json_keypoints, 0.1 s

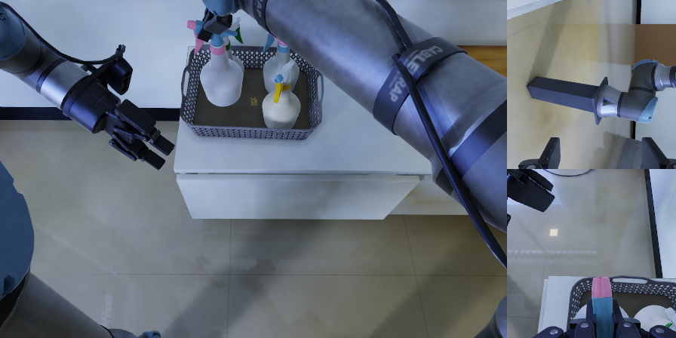R 616 67 706, -3 50 -87, 100 1 -3, 14. L 392 138 629, -46 -78 -42, -13 -41 90, 71. Camera 79 -4 1174, 46 -2 -89, -3 -100 1
{"right": {"points": [619.5, 7.3, 810.2, 598.6, 66.7, 706.6, 633.1, 67.0, 705.6]}, "left": {"points": [447.3, 232.0, 679.4, 386.1, 119.5, 670.7, 397.7, 156.7, 588.0]}}

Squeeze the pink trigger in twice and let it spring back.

{"right": {"points": [624.1, 11.3, 809.5, 610.3, 69.4, 704.8, 633.5, 70.2, 704.7]}, "left": {"points": [447.4, 233.9, 680.0, 386.0, 121.5, 670.7, 397.9, 159.1, 588.0]}}
